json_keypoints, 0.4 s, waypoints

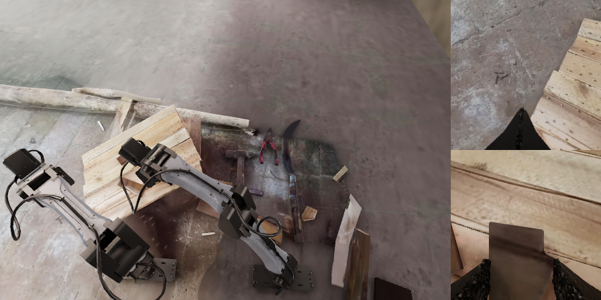R 283 221 179, 41 22 -88, 72 -68 16, 50. L 175 499 230, 31 44 -84, 82 -58 0, 0. Camera -144 -28 977, 55 2 -83, 6 -100 2
{"right": {"points": [233.3, 194.4, 284.5, 257.6, 245.1, 172.9, 308.0, 197.8, 184.4]}, "left": {"points": [138.5, 446.8, 331.9, 183.4, 493.6, 230.4, 167.1, 505.1, 230.5]}}

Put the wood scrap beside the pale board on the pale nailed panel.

{"right": {"points": [234.7, 196.8, 286.0, 279.3, 234.3, 180.0, 299.8, 213.9, 185.5]}, "left": {"points": [139.0, 445.9, 332.2, 183.3, 493.0, 230.6, 166.9, 504.5, 230.7]}}
